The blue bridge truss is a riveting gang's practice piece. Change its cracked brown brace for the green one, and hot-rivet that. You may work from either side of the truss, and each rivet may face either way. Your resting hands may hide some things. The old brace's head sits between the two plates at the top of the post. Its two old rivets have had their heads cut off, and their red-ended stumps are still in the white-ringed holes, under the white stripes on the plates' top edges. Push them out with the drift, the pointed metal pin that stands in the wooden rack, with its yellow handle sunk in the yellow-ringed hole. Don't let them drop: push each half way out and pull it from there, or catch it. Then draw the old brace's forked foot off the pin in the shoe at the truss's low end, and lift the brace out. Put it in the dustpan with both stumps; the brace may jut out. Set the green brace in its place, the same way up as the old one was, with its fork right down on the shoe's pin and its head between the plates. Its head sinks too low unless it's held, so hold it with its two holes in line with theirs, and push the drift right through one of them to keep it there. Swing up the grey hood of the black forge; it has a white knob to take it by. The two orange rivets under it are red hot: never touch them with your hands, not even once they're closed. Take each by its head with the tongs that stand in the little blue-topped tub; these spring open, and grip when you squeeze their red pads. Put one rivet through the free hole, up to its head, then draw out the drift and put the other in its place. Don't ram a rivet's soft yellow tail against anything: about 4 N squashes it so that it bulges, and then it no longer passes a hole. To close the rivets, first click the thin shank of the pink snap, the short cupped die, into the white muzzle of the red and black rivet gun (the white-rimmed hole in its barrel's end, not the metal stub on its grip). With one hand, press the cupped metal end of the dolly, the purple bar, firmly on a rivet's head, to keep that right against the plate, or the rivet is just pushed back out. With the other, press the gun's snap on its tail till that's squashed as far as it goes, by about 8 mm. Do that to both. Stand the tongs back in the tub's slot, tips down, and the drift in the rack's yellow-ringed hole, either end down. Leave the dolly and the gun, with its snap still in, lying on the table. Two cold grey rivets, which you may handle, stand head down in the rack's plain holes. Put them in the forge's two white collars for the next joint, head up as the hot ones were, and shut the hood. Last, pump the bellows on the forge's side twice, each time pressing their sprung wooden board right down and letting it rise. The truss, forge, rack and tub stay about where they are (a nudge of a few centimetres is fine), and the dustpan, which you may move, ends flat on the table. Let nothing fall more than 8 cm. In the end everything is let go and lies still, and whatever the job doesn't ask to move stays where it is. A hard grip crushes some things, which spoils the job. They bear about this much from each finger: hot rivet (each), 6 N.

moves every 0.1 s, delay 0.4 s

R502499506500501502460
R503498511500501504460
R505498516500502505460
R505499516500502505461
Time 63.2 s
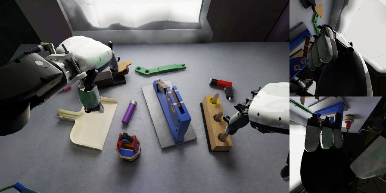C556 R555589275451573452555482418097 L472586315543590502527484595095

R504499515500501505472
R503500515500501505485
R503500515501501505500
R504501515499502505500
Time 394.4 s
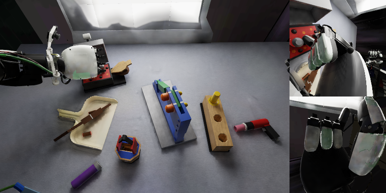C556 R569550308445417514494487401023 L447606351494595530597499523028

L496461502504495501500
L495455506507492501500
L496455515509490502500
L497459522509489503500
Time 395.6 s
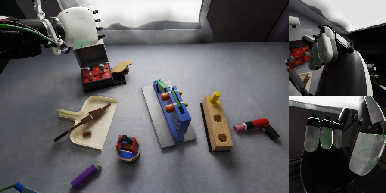C556 R569550308445417514493487401023 L447582362482589541591500541028

L505501510
L505502508
L504501508501499500500
L504501509
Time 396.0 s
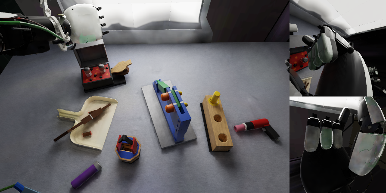C556 R569550308445417514493487401023 L448582367480588543590499543028

L505501507501499500500
L504500504
L504500502
L502500501
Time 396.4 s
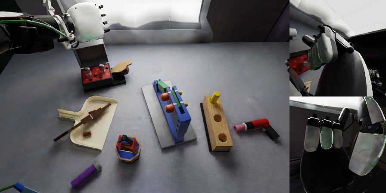C556 R569550308445417514493487401023 L448583370479587544589499545028

hold
hold
hold
L499507505500500500516
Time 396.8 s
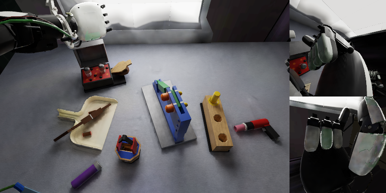C556 R569550308445417514493487401023 L449583372478587544589499545028

L497513508500500500516
L498513506499500501513
L499514505499500501509
L501512506500501500507
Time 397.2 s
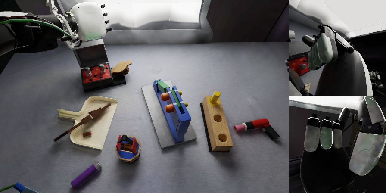C556 R569550308445417514493487401023 L449583372479587545589498545029

L500512505499501500506
L499510504499500500505
L500508504500500500505
L500509503499501500505
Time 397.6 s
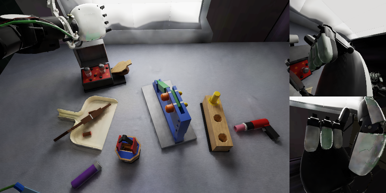C556 R569550308445417514493487401023 L448586375478586545589498546038

L499509503499501500505
L499509504500500501505
L500507502500500501505
L502505500499501500505
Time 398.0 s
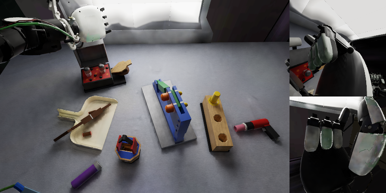C556 R569550308445417514493487401023 L447589377479587545589498546039

L502503499
L500502499
L500502499
L500502499
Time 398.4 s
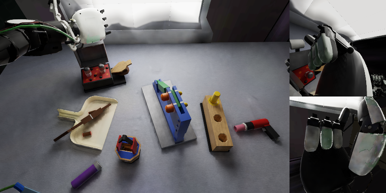C556 R569550308445417514493487401023 L446591378478586545589498546039

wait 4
L500502498500500500471
L499503497499500500471
L498502497499499501480
L499501499500499501491
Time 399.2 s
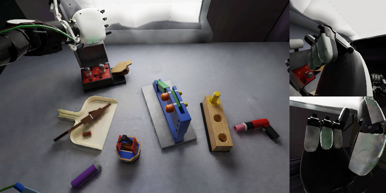C556 R569550308445417514493487401023 L447591378479587545589498545040

L499501499500500500491
L499501499499500500491
hold
hold
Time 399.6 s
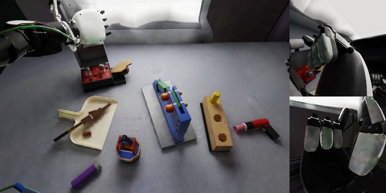C556 R569550308445417514493487401023 L446591378479587545589498546025

hold
hold
hold
hold
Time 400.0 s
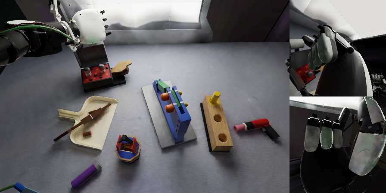C556 R569550308445417514493487401023 L446591378479587545589498546025

L501496495
L503491490498500499490
L505488482497500499490
L506486478497500499490
L507487474496500498490
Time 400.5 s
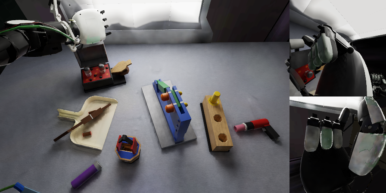C556 R569550308445417514493487401023 L446591378479587545589498546025

L507489473496500498490
L507493472497500498490
L508496471497500498490
L508500471496500498490
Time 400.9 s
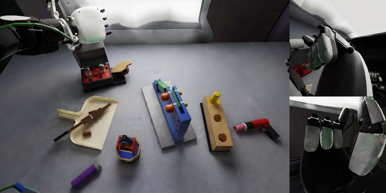C556 R569550308445417514493487401023 L448587371479589541589500546024

L507503471496500498490
L507506472497501499490
L507509473497501499490
L507512474496500499490
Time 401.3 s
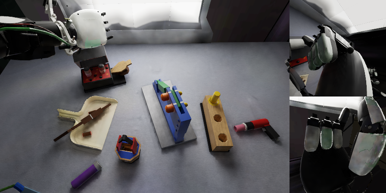C556 R569550308445417514493487401023 L451586363480591537589501546024

L506513477496500499490
L503509485
L502508490
L502507492499500500490
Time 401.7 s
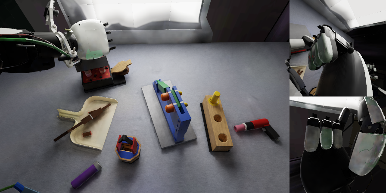C556 R569550308445417514493487401023 L454588351482593532589502546024

L503508491
L503504495
L503503496500500499490
L503503497
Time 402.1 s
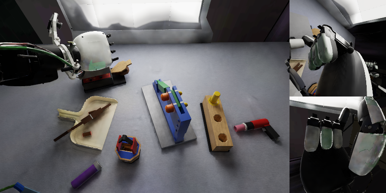C556 R569550308445417514493487401023 L455593345483594528589503545024

L503503497
L503503497499500499490
L503503497
L503501499
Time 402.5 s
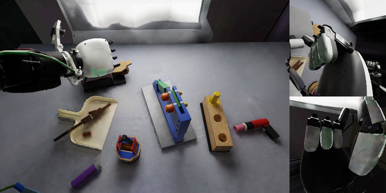C556 R569550308445417514493487401023 L456596342482595527589504545024

L503499500
L502498500
L502498500
L502498500
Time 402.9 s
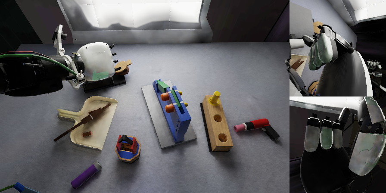C556 R569550308445417514493487401023 L456598341483595525589504545024

L502498500
L502499500
L502499500
L502499500
L502499500
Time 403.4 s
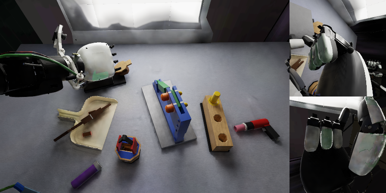C556 R569550308445417514493487401023 L456598341482595526589504545024

L502499500
L502499500
hold
L501500500500500499523
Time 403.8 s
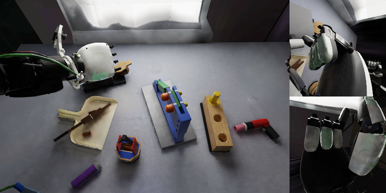C556 R569550308445417514493487401023 L456598341482595526589504545024

L501500500500500499523
L501500500500501500516
L497499502501500502511
L496499503501499501508
L496500502500499501506
L498500501500500501505
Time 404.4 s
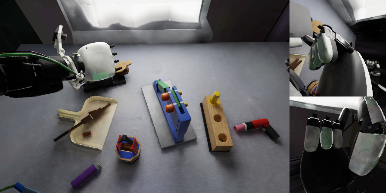C556 R569550308445417514493487401023 L457598340485596525589502545033

L499499501501500501505
L499499501500500500505
L500500500499500500505
L500499501500500500505
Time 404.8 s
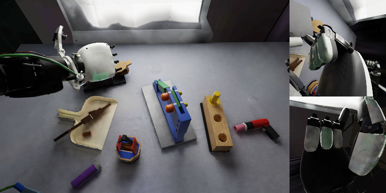C556 R569550308445417514493487401023 L457599340484596525589503545037

L501499501501500500505
L500500500500500500505
L500501499
hold
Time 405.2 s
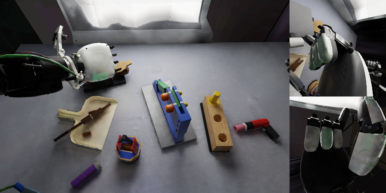C556 R569550308445417514493487401023 L457599340483595525589504545037

hold
hold
L500493499
L500486498
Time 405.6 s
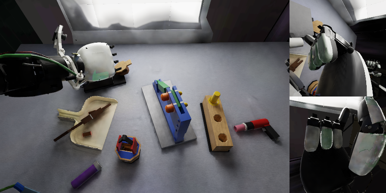C556 R569550308445417514493487401023 L457598340483595525589504545038

L503478499500499499500
L504473500500497499500
L512477510497494497500
L520482519494492495500
L528485528492491495500
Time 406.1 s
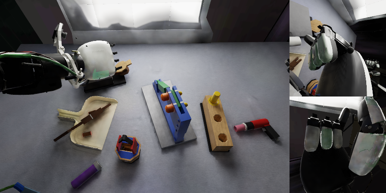C556 R569550308445417514493487401023 L458596340484596524589504545038

L535488530491491494500
L530491522495496497500
L532497520494495496500
L531503519490493495500
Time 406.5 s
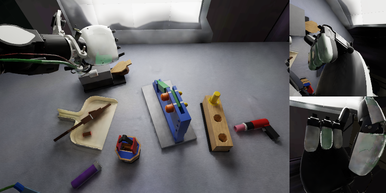C556 R569550308445417514493487401023 L461590342486598512584505554038

L524502518494495497500
L521507513495497498500
L517515507495497498500
L514517506495497498500
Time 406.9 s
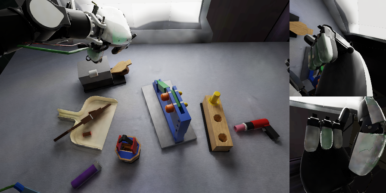C556 R569550308445417514493487401023 L469588350492600499577507564038

L511515504496497499500
L508513503496498499500
L506511503497499499500
L504511502
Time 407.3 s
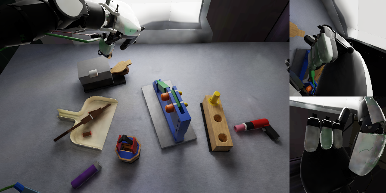C556 R569550308445417514493487401023 L475590355495600492573509568038

L503511501498499500500
L504511500
L503510501498498500500
L502507500
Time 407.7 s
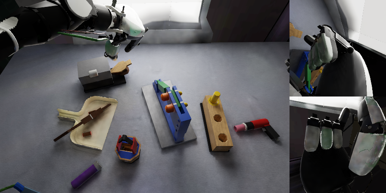C556 R569550308445417514493487401023 L478594357498599488571510570038

L501504500
L500503499
L500502499
L499502499
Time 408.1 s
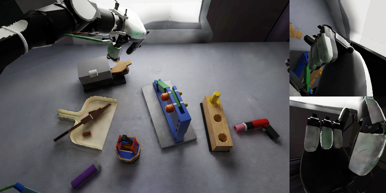C556 R569550308445417514493487401023 L479596357499599486570511571038

L499502499
L500502499
hold
hold
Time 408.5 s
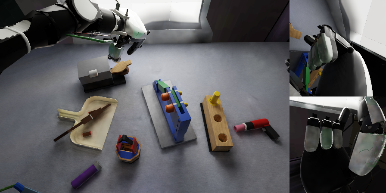C556 R569550308445417514493487401023 L480597357499599486570511571038

hold
hold
L498506501500500500470
L496512502500500501470
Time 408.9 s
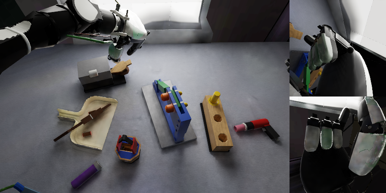C556 R569550308445417514493487401023 L480597357499599485570511571038

L497515501500500501479
L499516500500500500492
L501515500
L500515500
L500513500
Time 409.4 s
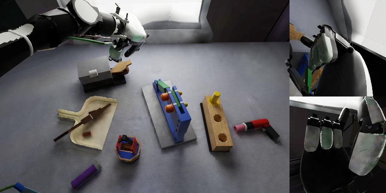C556 R569550308445417514493487401023 L479600358498599486570512570016

L500512500
L500508500
L499508499
L499509499
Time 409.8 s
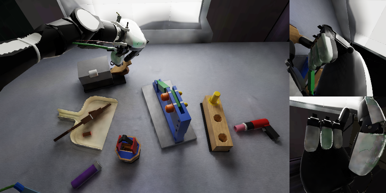C556 R569550308445417514493487401023 L479605358498599486570512570010

L498509499
L498509499
L498509499
L498508499
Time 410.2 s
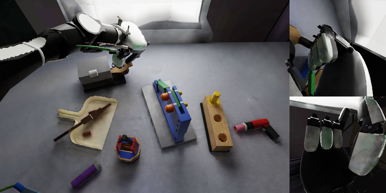C556 R569550308445417514493487401023 L479607358499599486570511571010

L497508499
L497506498
L497504498
L497505498
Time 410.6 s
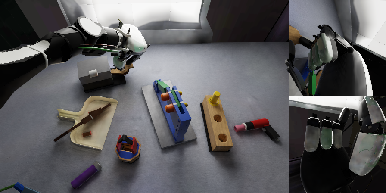C556 R569550308445417514493487401023 L480609358499599486570510571010

L496504499
L496504498
L497505498
L497504499
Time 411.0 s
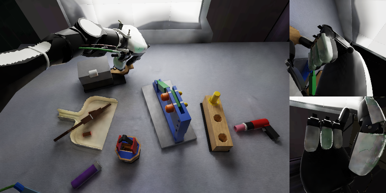C556 R569550308445417514493487401023 L480610358500599486570510571010

L498504498
L496499498
L495493498
L495488499
L497483501
L498481502
L499481502
L500483502
L501484503
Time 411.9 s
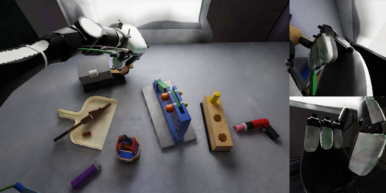C556 R569550308445417514493487401023 L479609357498599485570512571010

L502488503
L503490503
L504492503
L504493503
